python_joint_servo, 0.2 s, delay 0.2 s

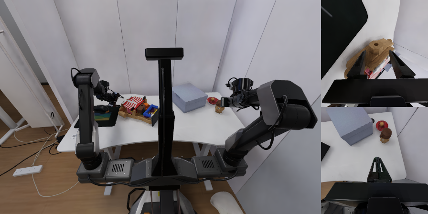R joints -11 60 -25 -2 4 -2, 247 -366 221, 76 -8 -64, -12 -99 -1, 0. L joints 8 127 -69 -10 -33 -63, 482 303 80, 55 -46 -70, 63 -33 71, 60. Camera -367 25 673, 79 -2 -61, -3 -100 0
right.servo_j([-0.192, 1.042, -0.432, -0.036, 0.063, -0.033])
right.gripper.move(0.000)
left.servo_j([0.132, 2.210, -1.197, -0.178, -0.570, -1.091])
left.gripper.move(0.060)

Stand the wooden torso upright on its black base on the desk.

left.servo_j([0.120, 2.228, -1.196, -0.200, -0.562, -1.099])
left.gripper.move(0.061)
